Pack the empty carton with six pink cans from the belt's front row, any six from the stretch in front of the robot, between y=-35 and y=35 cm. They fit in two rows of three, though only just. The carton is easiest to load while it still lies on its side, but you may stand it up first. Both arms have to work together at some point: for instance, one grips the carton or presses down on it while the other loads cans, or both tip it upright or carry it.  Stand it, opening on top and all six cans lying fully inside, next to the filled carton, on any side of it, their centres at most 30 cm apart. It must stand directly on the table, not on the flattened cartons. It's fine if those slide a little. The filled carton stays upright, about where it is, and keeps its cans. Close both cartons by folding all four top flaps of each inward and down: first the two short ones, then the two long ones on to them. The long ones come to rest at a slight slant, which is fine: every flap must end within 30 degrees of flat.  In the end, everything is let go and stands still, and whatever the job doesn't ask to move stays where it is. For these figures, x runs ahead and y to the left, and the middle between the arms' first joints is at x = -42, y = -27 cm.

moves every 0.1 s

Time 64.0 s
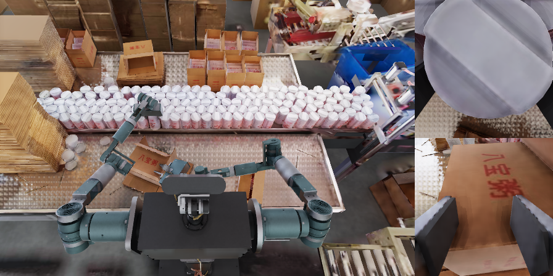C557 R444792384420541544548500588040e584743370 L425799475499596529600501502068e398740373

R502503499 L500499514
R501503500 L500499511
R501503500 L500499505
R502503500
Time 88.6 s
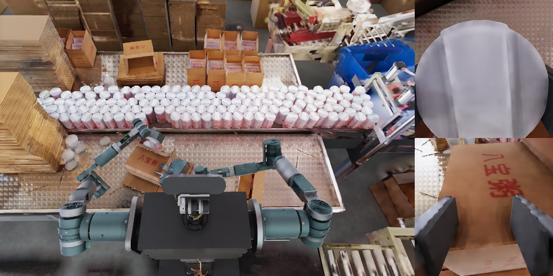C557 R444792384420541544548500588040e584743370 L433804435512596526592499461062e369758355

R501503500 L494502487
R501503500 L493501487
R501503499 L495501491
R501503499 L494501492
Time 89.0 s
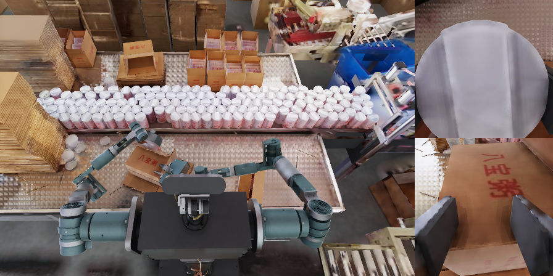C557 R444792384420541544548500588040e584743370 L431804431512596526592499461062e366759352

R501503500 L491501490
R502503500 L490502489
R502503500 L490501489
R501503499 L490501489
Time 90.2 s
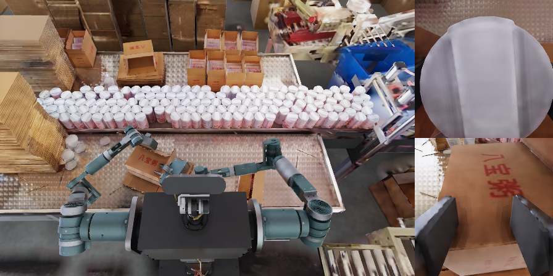C557 R444792384420541544548500588040e584743370 L425804426511596527592500461074e361760348

R502503500
R502503500
R501503500 L502503503496500502495
R501503499 L503506506492500503495
R501503499 L504506508491500504500
R501503500 L504505509491500504500
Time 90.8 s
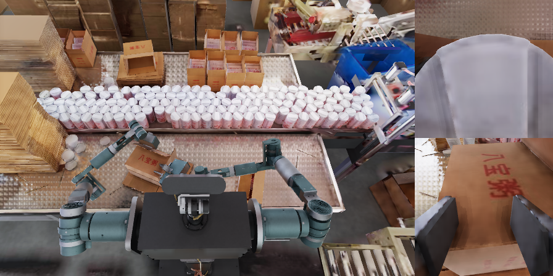C557 R444792384420541544548500588040e584743370 L426808428506599515592500461070e367757354

R502503500 L505505509491500504500
R502503500 L505505510491500504500
R501503499 L505506509491500504500
R501503499 L505506509491500504500
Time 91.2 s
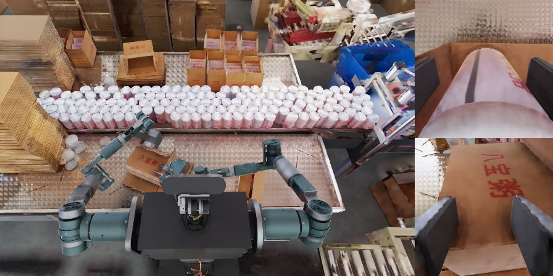C557 R444792384420541544548500588040e584743370 L427811431500600501592500461070e377752362

R501503500 L505505509491500504500
R501503500 L505505509491500504500
R502503500 L503502505496500502464
R502503500 L500500501500500501464
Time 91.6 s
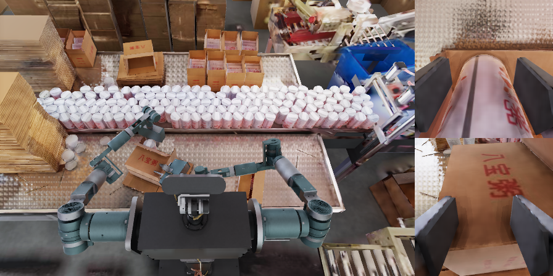C557 R444792384420541544548500588040e584743370 L429812434497600491592500461043e385746368

R501503500 L500500500500500500484
R501503499
R502503499
R501503500
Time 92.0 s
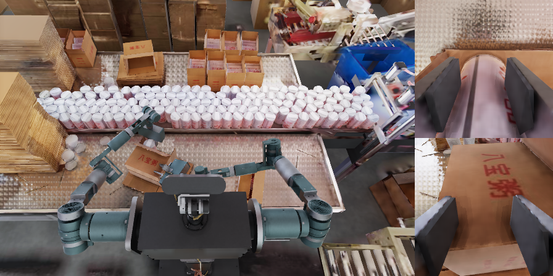C557 R444792384420541544548500588040e584743370 L429812434496600491592500461034e385746368

R501503500
R502503499
R501503500 L496500495
R501503500 L493500490
R502503500 L491501489
R501503499 L491500489
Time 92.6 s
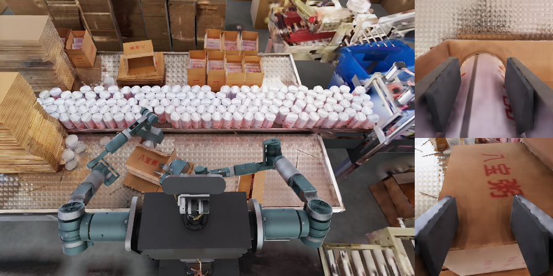C557 R444792384420541544548500588040e584743370 L426812431497600492592500461034e381748366

R501503499 L490501488
R501503500 L491501488
R501503500 L492501489
R502503499 L493501490
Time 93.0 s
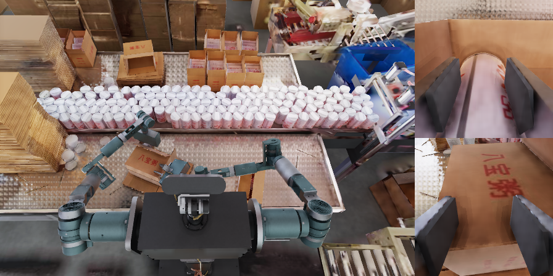C557 R444792384420541544548500588040e584743370 L423812426497600492592500461034e376751363

R502503499 L492500491
R501503500 L495500495
R501503499 L498500498
R502503500 L505488503
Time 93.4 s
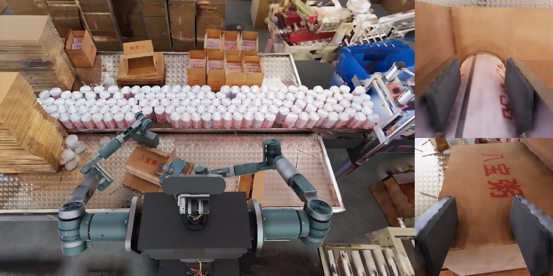C557 R444792384420541544548500588040e584743370 L421811424496600491592500462034e375751362

R501503500 L511476508
R501503499 L515468511502500500538
R501503500 L518464512503500499538
R501503500 L515466510505501497517
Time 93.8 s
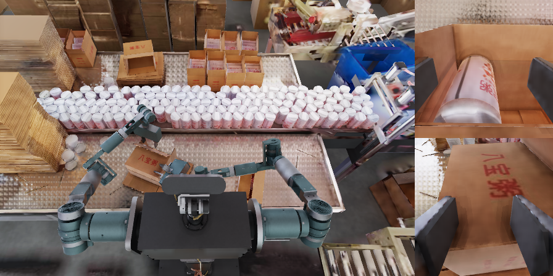C557 R444792384420541544548500588040e584743370 L428798428497600494592500461072e378746366

R502503499 L514467509508501496500
R502503500 L507482505505500498500
R501503500 L501497501
R501503500
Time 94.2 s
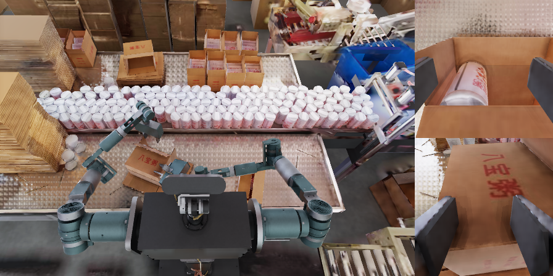C557 R444792384420541544548500588040e584743370 L431791430500600500592500460072e379745367

R501503500
R501503499
R502503500
R502503500
R501503499
R501503500 L498499510502497499500e502501500
R501503500 L490499535507489497500e506504499
R502503500 L476501558512482496500e510507498
R502503500 L464505567514478496500e513509497
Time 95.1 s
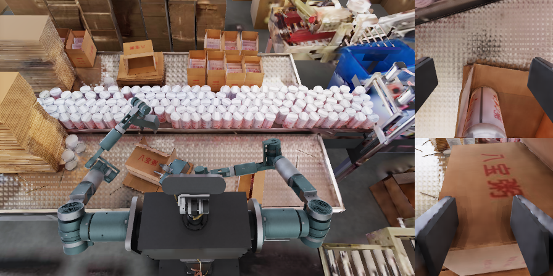C557 R444792384420541544548500588040e584743370 L422792448502599514598501480072e381747367

R501503499 L457511559512478497500e515509497
R501503499 L459514543508482499500e513508497
R501503500 L474511522504490500500e509504498
R501503500 L491505507501496499500e504503499
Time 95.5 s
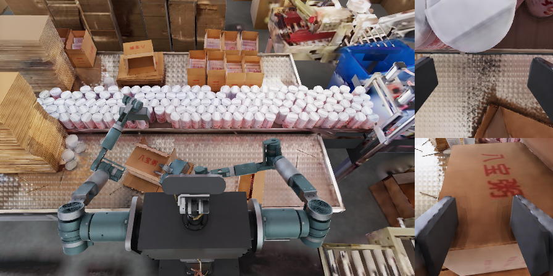C557 R444792384420541544548500588040e584743370 L408796463499597525600501502072e386749366

R502503500
R502503500
R501503499
R501503500
R501503500
R501503499
R502503500
R502503500
R501503499
R501503499 L500506502
R501503500 L500512503501500501500
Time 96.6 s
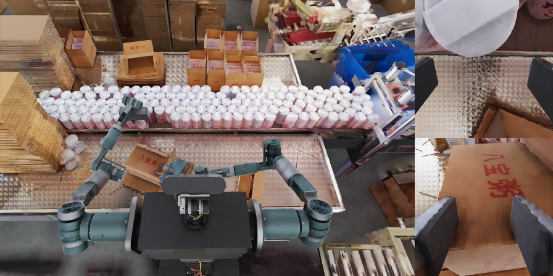C557 R444792384420541544548500588040e584743370 L408798464499597525600500502072e386750366

R501503500 L500514503
R502503500 L500511502
R502503500 L500508504
R501503499 L501508507
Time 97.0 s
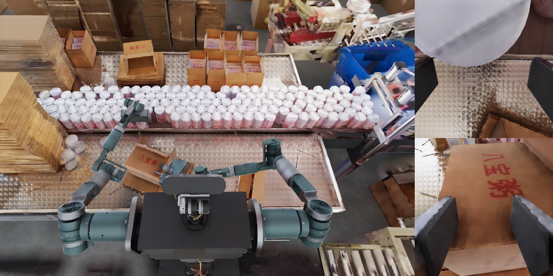C557 R444792384420541544548500588040e584743370 L408803465499597525600501502072e387750366

R501503499 L500505511
R502503500 L500501513
R501503500 L500499514
R501503500 L500499514
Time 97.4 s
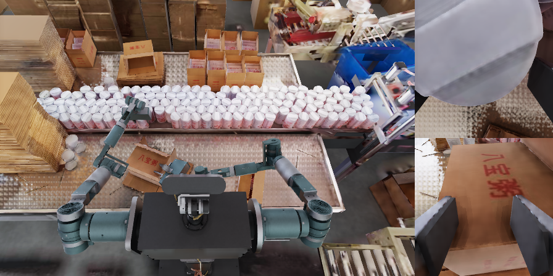C557 R444792384420541544548500588040e584743370 L407804471499597525600501502072e390744369

R502503500 L501499515
R502503500 L501500514
R501503499 L500499514
R501503499 L500499509
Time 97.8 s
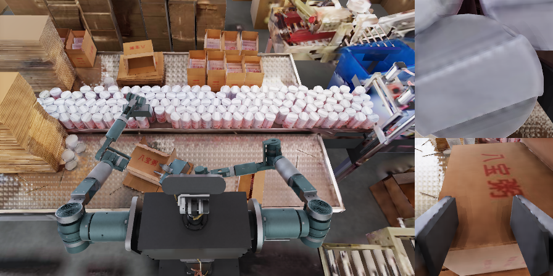C557 R444792384420541544548500588040e584743370 L407804477499597525600501502072e394737373

R501503499 L500498503
R501503500
R501503500 L500500500500501500460
R502503500 L500500500500501500460
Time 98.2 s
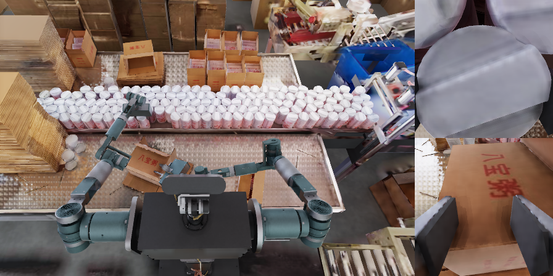C557 R444792384420541544548500588040e584743370 L407804477499597525600501502060e394736374

R502503500 L500500500500500500460
R501503500 L500500500500500500460
R501503499 L500500500500500500460
R502503500 L500480497
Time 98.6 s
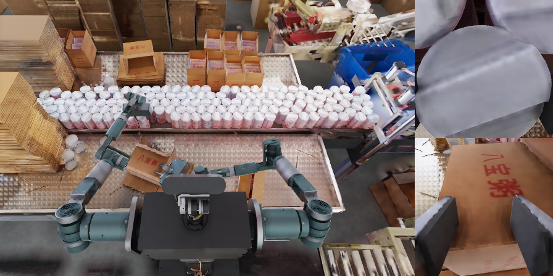C557 R444792384420541544548500588040e584743370 L408803476499597524600501501061e394736374

R501503500 L501460495
R501503500 L503459485
R502503500 L505464473
R502503500 L503483482
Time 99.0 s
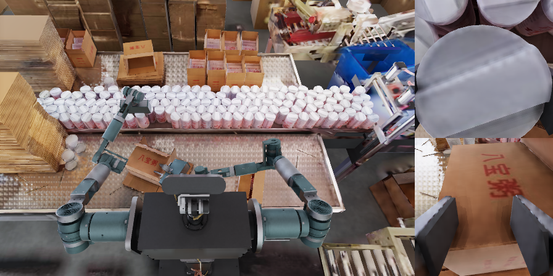C557 R444792384420541544548500588040e584743370 L410788469499597525600501501061e390740371

R501503500 L501497496
R501503499
R502503499
R501503500
R501503500
R502503500
R501503499
R501503499 L504501497500501500490e500502499
R502503500 L517507488500504501490e501511495
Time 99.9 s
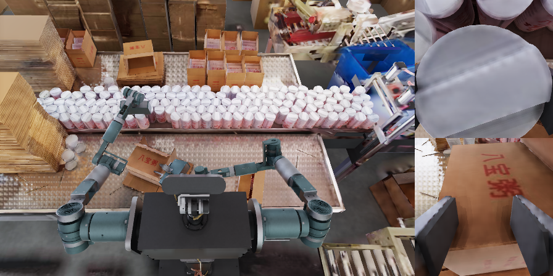C557 R444792384420541544548500588040e584743370 L411788467499597525600501500061e389743370

R501503500 L533515475499509502490e503521490
R501503500 L547521461499513503490e504529485
R502503500 L555525449498515502490e505535480
R501503499 L560525439497516500490e505536477
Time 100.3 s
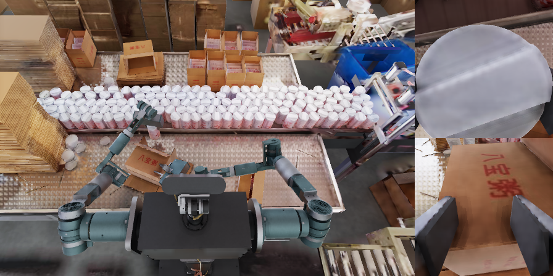C557 R444792384420541544548500588040e584743370 L432796450501597523598504481061e391755363

R501503500 L558523433497516499490e505535475
R502503500 L551518436498515498490e504530476
R501503499 L539513446498512498490e503523480
R501503500 L522508466498507499490e502514488
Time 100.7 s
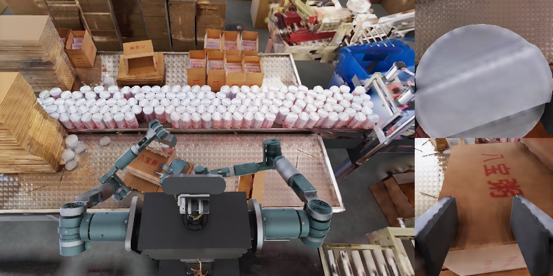C557 R444792384420541544548500588040e584743370 L451803426507598519593501462061e392765355

R502503500 L508504487e501505495
R501503500 L501501498
R501503500
R502503499
R501503499
R501503500
R502503500
R501503500
R501503500
R502503500 L498503496
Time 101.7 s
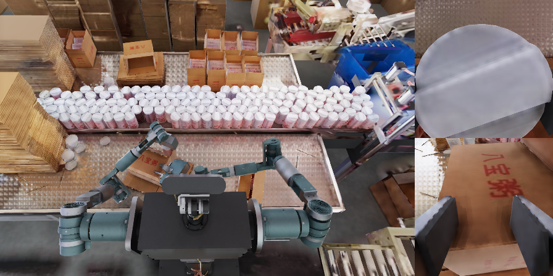C557 R444792384420541544548500588040e584743370 L452803424507598518592500461061e393767354

R502503499 L497507492
R501503499 L496507489
R501503500 L495504488
R501503500 L494502488
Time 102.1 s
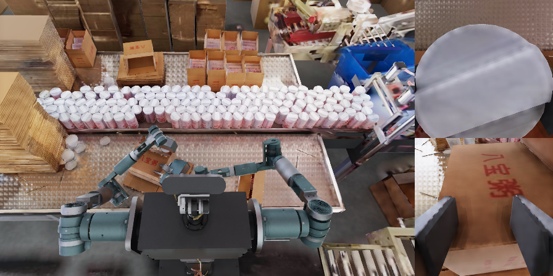C557 R444792384420541544548500588040e584743370 L451805420508598519592500461061e390769351

R501503500 L494501487
R502503500 L494501487
R502503499 L495502488
R501503499 L497501494
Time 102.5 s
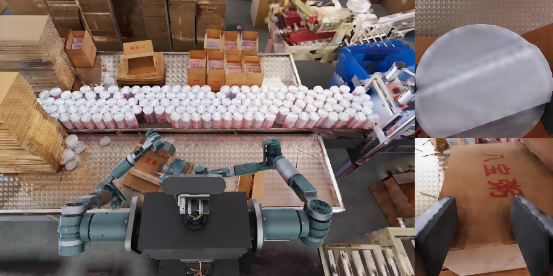C557 R444792384420541544548500588040e584743370 L449805415508598519592500461061e388771348

R501503500 L499501498
R501503500 L500500500501500500514
R501503500 L500500500500500500512
R501503500 L499501499500500500507
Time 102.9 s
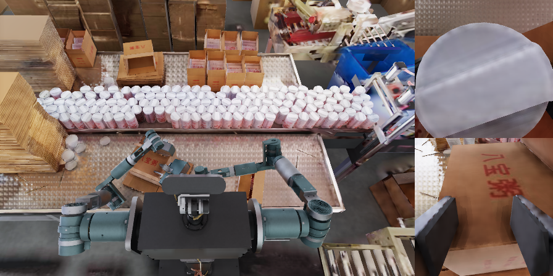C557 R444792384420541544548500588040e584743370 L449805415508598520592500461074e388772347

R502503500
R502503500
R501503500
R501503499
R502503499 L502482506
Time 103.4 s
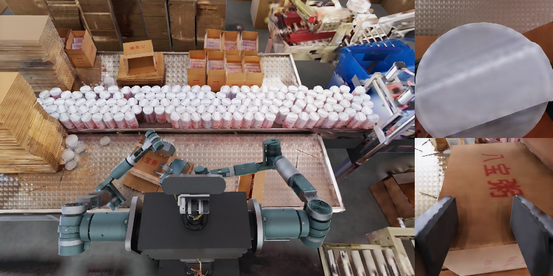C557 R444792384420541544548500588040e584743370 L448804415508598520592501461073e388771348

R501503500 L504464513
R501503500 L506462525
R502503500 L506468533
R501503500 L503482520
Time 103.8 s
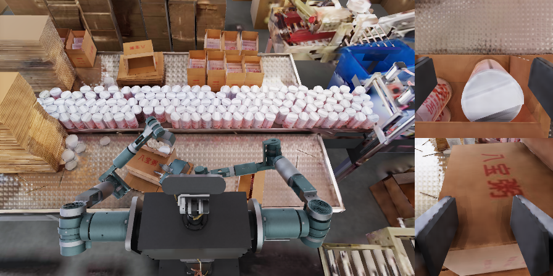C557 R444792384420541544548500588040e584743370 L450790425508598520592501461073e392763357

R501503499 L501494505
R502503499
R502503500
R501503500
R501503500
R501503500
R501503500
R502503499 L494502507500498500500e498498501
R502503499 L477507524500494501500e490493505
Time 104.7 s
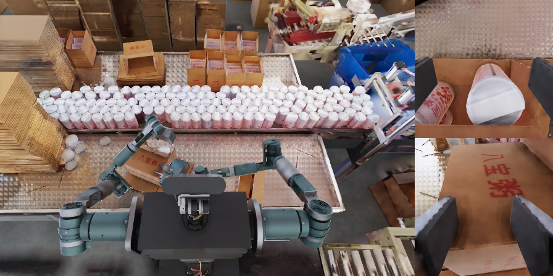C557 R444792384420541544548500588040e584743370 L448791428507598520593501463073e392761359

R501503500 L454512543500489501500e481487508
R501503500 L432512557500485501500e474481510
R501503500 L418510560501483501500e471478510
R502503500 L411507556502482500500e471477509
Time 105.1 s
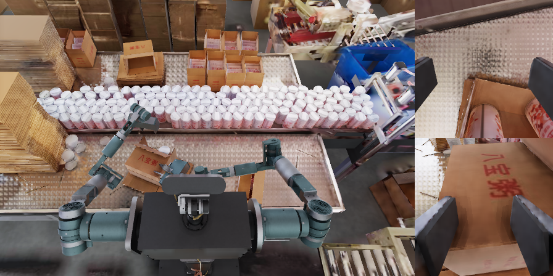C557 R444792384420541544548500588040e584743370 L418796451502598522599502485073e382754362

R502503500 L411504547502483499500e472478506
R501503500 L426500534502486499500e478482504
R501503500 L455498519502492499500e487489502
R501503499 L482499507501497500500e494496500
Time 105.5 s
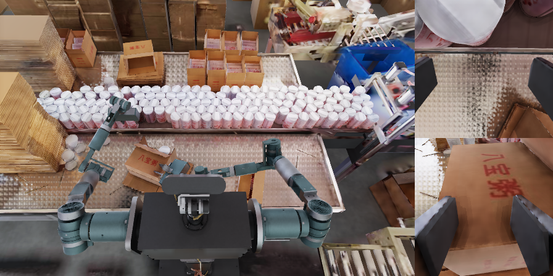C557 R444792384420541544548500588040e584743370 L392797463499597525600501501073e374747364

R502503500 L496500501
R502503500
R501503500
R501503500
R502503500
R501503499
R501503500
R502503500
R502503500 L500505503
R501503500 L499510506
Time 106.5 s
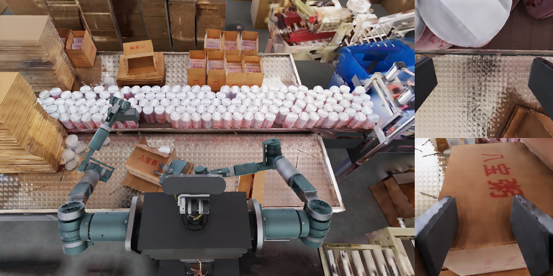C557 R444792384420541544548500588040e584743370 L392798463499597525600501502073e374747364

R501503500 L498513506
R502503500 L498511505
R502503499 L499509506
R501503499 L499508509
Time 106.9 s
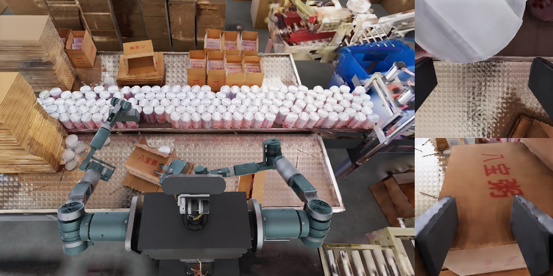C557 R444792384420541544548500588040e584743370 L391803466499597525600500502073e375746365

R501503500 L499505512
R501503500 L500501513
R502503500 L501500514
R502503500 L501500514
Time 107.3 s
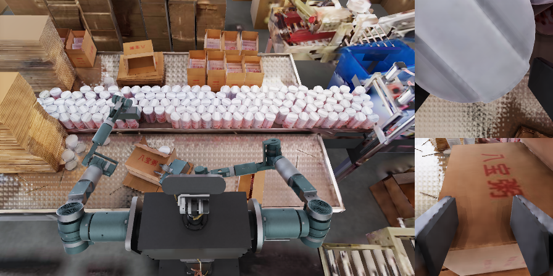C557 R444792384420541544548500588040e584743370 L391804472499597524600500502073e379741369

R501503500 L500499514
R501503500 L500499514
R501503499 L500500513
R501503499 L501500511
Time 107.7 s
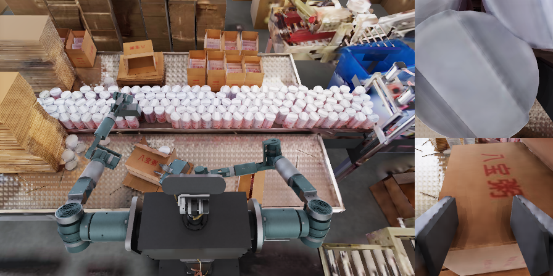C557 R444792384420541544548500588040e584743370 L391805478499597525600501502073e384733374

R502503500 L501499505
R502503500
R501503500 L500500500500500499460
R501503500 L500500500500500499460
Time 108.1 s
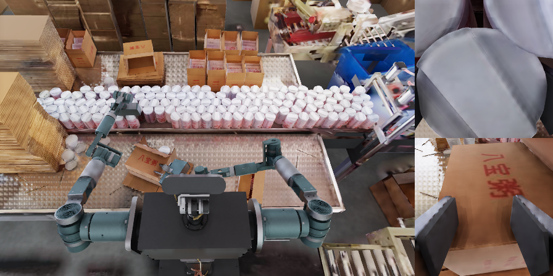C557 R444792384420541544548500588040e584743370 L390804478499597525600501502062e386731375

R501503500 L500499500500500500460
R502503500 L500500500500500500460
R502503500 L500500500500500500460
R501503499 L500480498
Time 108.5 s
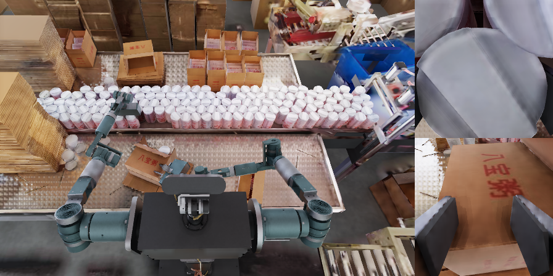C557 R444792384420541544548500588040e584743370 L391803478499597524600500502062e385731374

R501503499 L501460496
R501503500 L509458483500508500490
R501503500 L515461470499514500490
R502503500 L516470466499515500490
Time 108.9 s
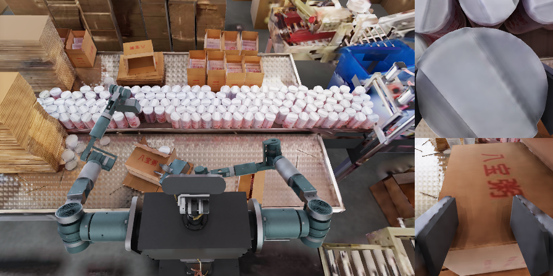C557 R444792384420541544548500588040e584743370 L396786469503597522599500488062e378735371

R502503500 L517474466499515500490
R501503500 L508487481499508500490
R501503500 L501498497
R502503500
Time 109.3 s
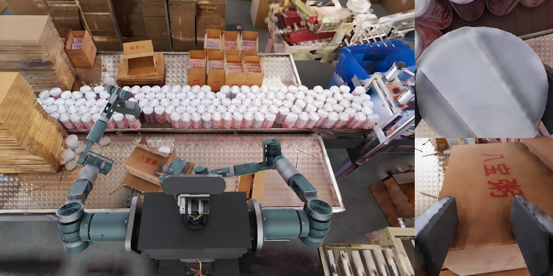C557 R444792384420541544548500588040e584743370 L399782462505598521598499478062e375739369

R501503499
R501503500
R502503500
R501503499
R501503500
R502503500 L516508494500501501490e505507498
R502503500 L555527479499505503490e518522495
R501503500 L600546458498510503490e533536490
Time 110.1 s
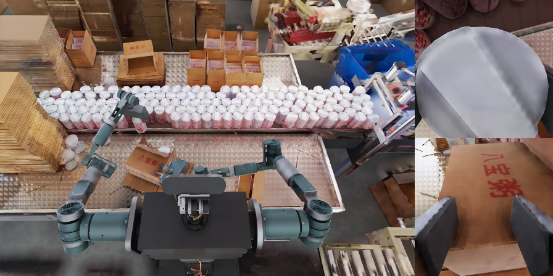C557 R444792384420541544548500588040e584743370 L415788457503598521596503474062e380744367

R501503499 L621552439498512501490e540543484
R502503500 L615541433499511498490e538539482
R502503500 L578525448499508497490e525527485
R501503500 L532510477500504498490e510511493
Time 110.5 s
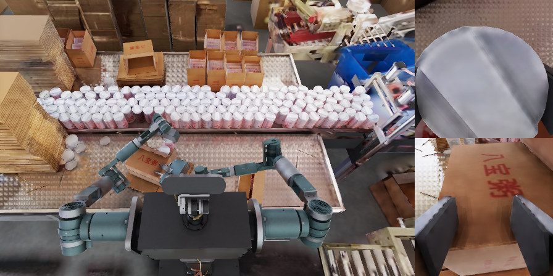C557 R444792384420541544548500588040e584743370 L454803435508598519592500461062e393758362

R501503500 L506502496
R501503500
R501503499
R502503500
R502503500
R501503499
R501503500
R502503500
R501503500 L498502495
R501503500 L496505490
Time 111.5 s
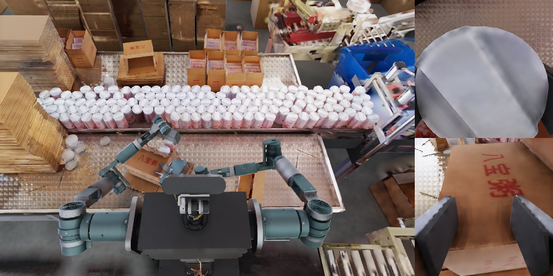C557 R444792384420541544548500588040e584743370 L455803433508598519592500461062e392759361

R502503499 L495505489
R502503499 L495504489
R501503500 L495503488
R501503500 L494502487
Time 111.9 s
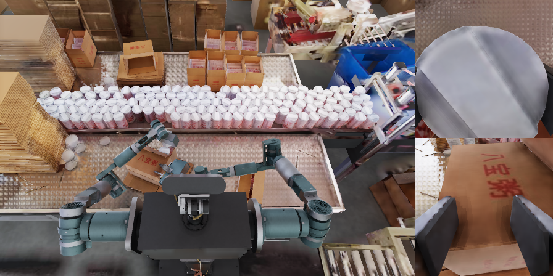C557 R444792384420541544548500588040e584743370 L453804428508598519592500461062e389762358

R501503500 L494501487
R502503500 L494502487
R502503500 L495502487
R501503499 L496502489
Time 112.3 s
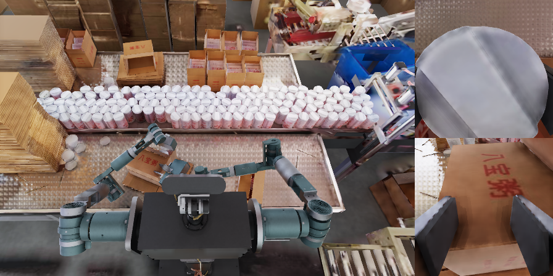C557 R444792384420541544548500588040e584743370 L450805423508598520592500461062e386765355

R501503499 L498501489
R501503500 L498501487
R501503500 L498501486
R502503500 L498502486
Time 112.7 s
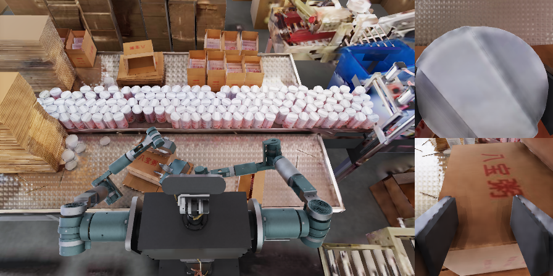C557 R444792384420541544548500588040e584743370 L450805418508598520592500461062e384767352

R502503500 L498501485
R501503500 L499501489
R501503500 L500501495
R502503500
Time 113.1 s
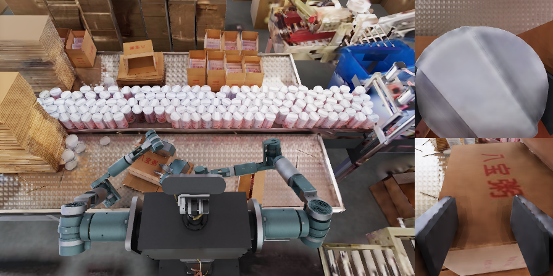C557 R444792384420541544548500588040e584743370 L449805415508598520592500461062e383768350

R502503500 L500500500499499501514
R501503500 L500500500499499501511
R501503499 L499500500500500500506
R502503500
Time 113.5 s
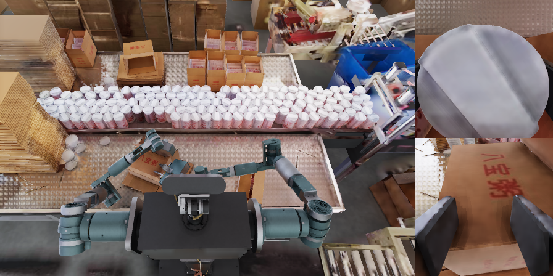C557 R444792384420541544548500588040e584743370 L449805415507598520592501461074e383768351

R501503500
R501503499
R502503500
R501503500 L502503503496500502495
R501503499 L503506506492500504495
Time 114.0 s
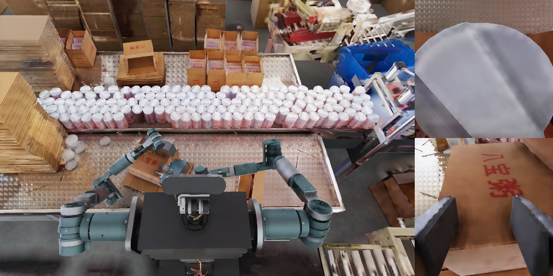C557 R444792384420541544548500588040e584743370 L449806415505599515592501461070e385767352

R502503500 L503507508491500504500
R502503500 L504506509491500504500
R501503500 L504506509491500504500
R501503499 L505506509491500504500
